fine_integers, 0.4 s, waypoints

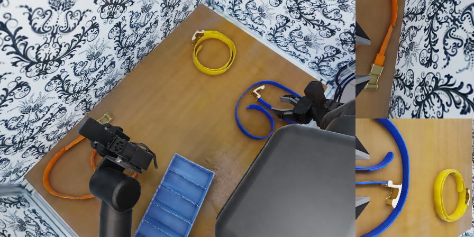R 66 -413 87, 71 0 -71, 1 -100 1, 54. L 462 104 173, 75 14 -65, 17 -98 -1, 45. Camera 176 51 840, 19 -22 -96, -76 -65 0
6554,-41272,8681,29005,138,12017,5361,46176,10386,17268,-27696,-2409,-12857,4451

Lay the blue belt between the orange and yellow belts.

7350,-40963,5217,29022,206,11999,5466,46167,10383,17257,-27706,-2406,-12864,4498
